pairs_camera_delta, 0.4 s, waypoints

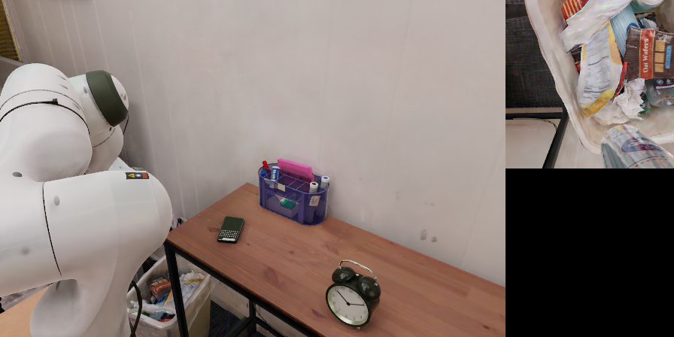R -291 209 1265, 34 70 63, -70 -26 67, 55. Camera 653, -3 -88 -48

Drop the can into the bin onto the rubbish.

position x=-9 y=+80 z=+45 rotation rx=+5.6 ry=-3.6 rz=-9.4 grip=-5
